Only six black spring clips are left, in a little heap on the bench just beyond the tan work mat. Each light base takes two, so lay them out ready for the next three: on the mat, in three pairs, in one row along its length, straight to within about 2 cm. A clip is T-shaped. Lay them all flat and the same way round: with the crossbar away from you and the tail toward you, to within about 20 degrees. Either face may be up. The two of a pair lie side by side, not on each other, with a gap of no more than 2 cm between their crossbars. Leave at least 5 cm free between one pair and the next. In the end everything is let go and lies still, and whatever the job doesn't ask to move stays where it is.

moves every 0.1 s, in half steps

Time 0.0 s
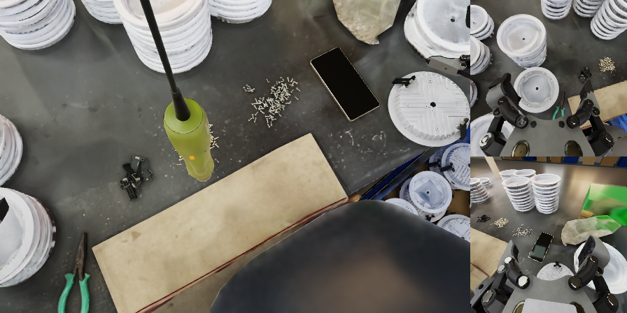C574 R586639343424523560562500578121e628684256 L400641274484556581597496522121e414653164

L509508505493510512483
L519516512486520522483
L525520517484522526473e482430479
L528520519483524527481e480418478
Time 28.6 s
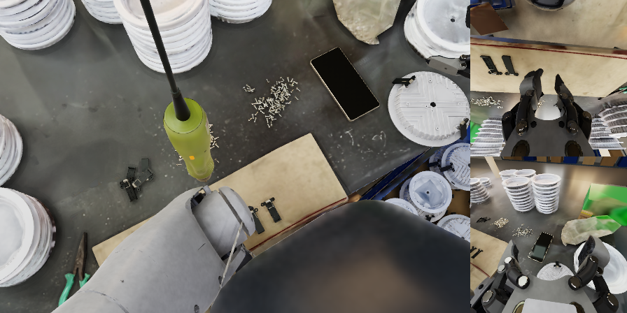C574 R586639343424523560562500578121e628684256 L491689263502600496418499443021e461565217

L429500494500490500500
L429500501500490500500
L430500513500490500500
L441500514500490500500
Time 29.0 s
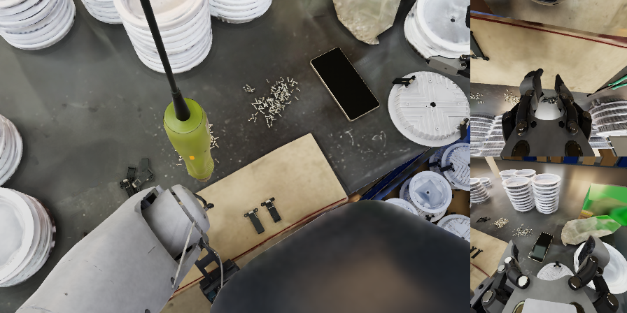C574 R586639343424523560562500578121e628684256 L478689263502600496421499438021e455565214

L442500524500488500500
L439502531500486500500
L456502524500490500500
L461502523498490499500
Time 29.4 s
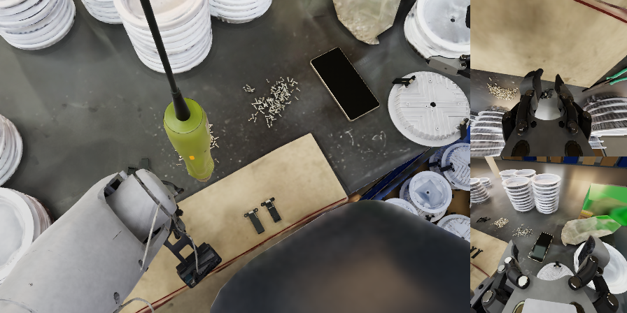C574 R586639343424523560562500578121e628684256 L466689269502600496427499432021e451567214

L456500531500488500500
L451500538502484501500
L459502535500484500500
L464502533498484499500
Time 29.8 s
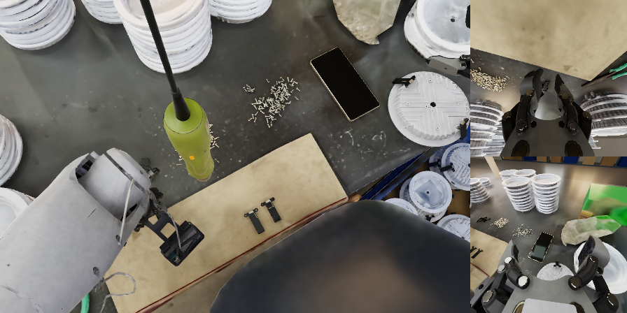C574 R586639343424523560562500578121e628684256 L458689276503600497434500425021e449570217

L468502531500486500500
L472502528500486500500e512508520
L476502524499486502500e516506522
L483502516499492502500
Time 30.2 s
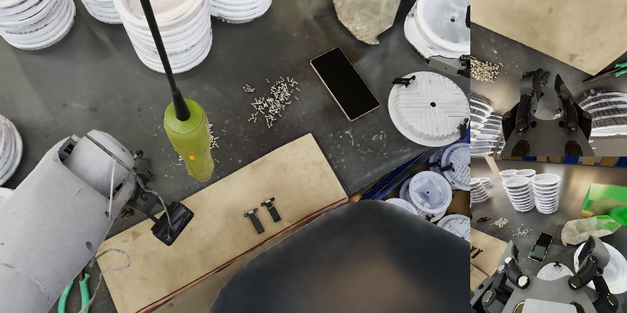C574 R586639343424523560562500578121e628684256 L453688281503600497441500419021e450571220

L486504513500492500500
L485502515500488500500
L487502511499490502500e518500514
L488502510499492502500e522500514
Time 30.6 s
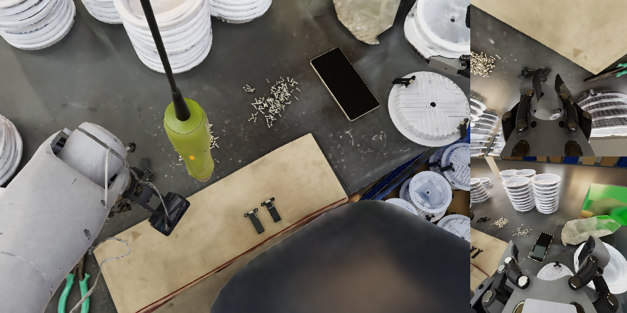C574 R586639343424523560562500578121e628684256 L451689283504600498447500415021e450572222

L488500510499492502500
L490500511500492500500
L493502505
L493502505500494500500
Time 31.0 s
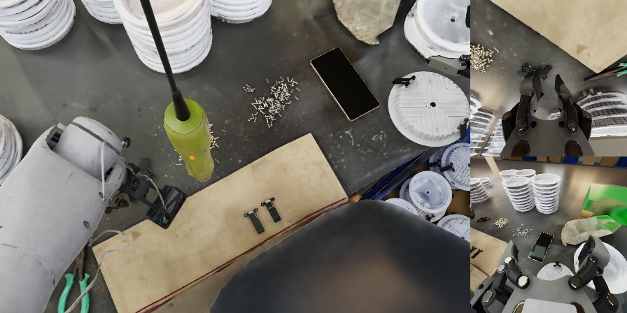C574 R586639343424523560562500578121e628684256 L449689285504600498451500413021e452573224

L492502507499492502500e521500511
L491502509499490502500e525500513
L490500506
L494500503500452500500
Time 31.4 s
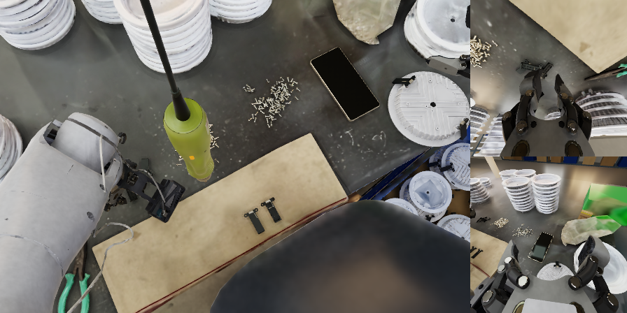C574 R586639343424523560562500578121e628684256 L448689287504600498455500410021e454573225

L498500499500406500500
L496500498499392502500
L493498496498382504500e593496526
L490498497498372504500e598502529
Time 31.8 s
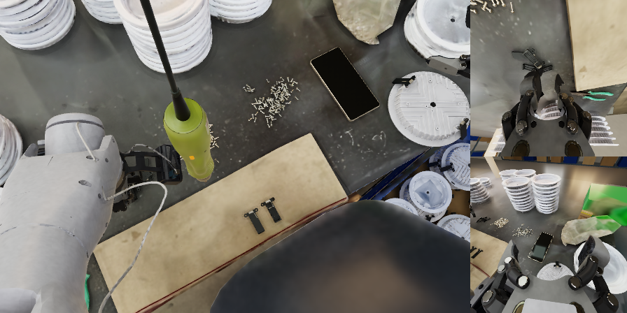C574 R586639343424523560562500578121e628684256 L449689287506600501516500401021e463572228

L490498497498362504500e593508526
L493498496496350503500e575510521
L496498495497340501500e545506513
L499498493496330498500e512500502
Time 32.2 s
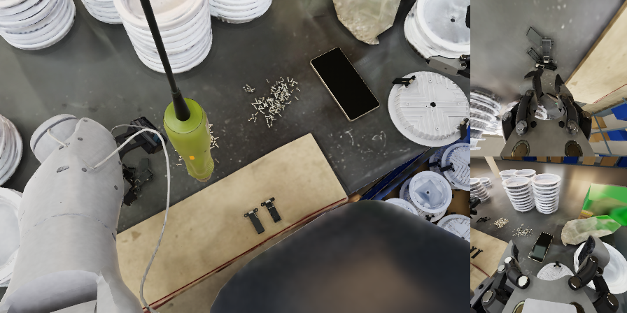C574 R586639343424523560562500578121e628684256 L446689288501600507579503439021e472573231

L505498487496322495500e485496494
L513498480494320490500
L522500475494328486500e460492486
L521500477492388489500e464494488
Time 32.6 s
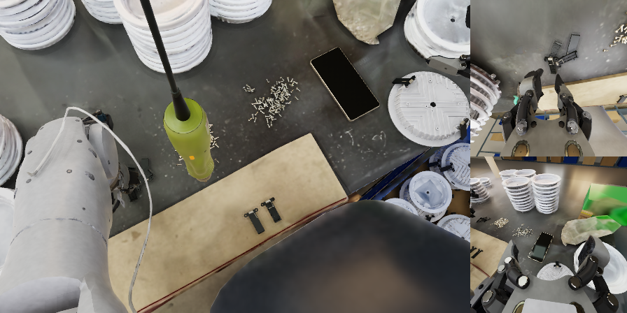C574 R586639343424523560562500578121e628684256 L445689287496600507595502530021e470572230

L520500483494452490500e477498492
L511502497498492495500
hold
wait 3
L500520500
